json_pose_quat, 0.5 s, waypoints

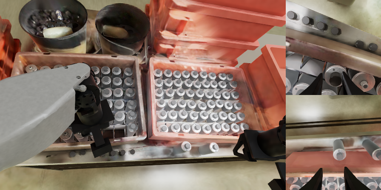R 397 -233 177, -7 1 -100, 16 99 0, 31. L 518 163 97, -19 -8 -98, -27 96 -3, 27. Camera 392 141 602, 40 -24 -88, -14 -97 20
{"right": {"position": [0.397, -0.233, 0.177], "rotation": [0.033, -0.081, -0.996, -0.001], "gripper": 0.031}, "left": {"position": [0.518, 0.163, 0.097], "rotation": [0.102, 0.134, -0.985, 0.029], "gripper": 0.027}}

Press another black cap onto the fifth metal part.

{"right": {"gripper": 0.032}, "left": {"position": [0.514, 0.165, 0.140], "rotation": [0.105, 0.135, -0.985, 0.019], "gripper": 0.029}}
